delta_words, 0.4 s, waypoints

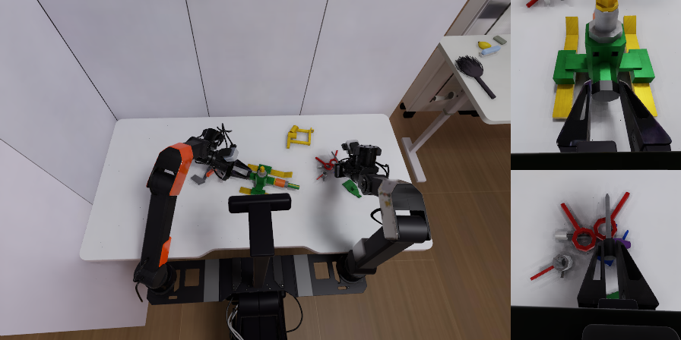R 330 864 513, -12 70 70, 99 1 16, 13. L -18 878 474, 89 38 -24, -26 0 -97, 29. Camera 921, 1 87 49, 100 -1 0

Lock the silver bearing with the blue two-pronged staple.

R up 12 away 2 tipaway 2 close 13 L close 6
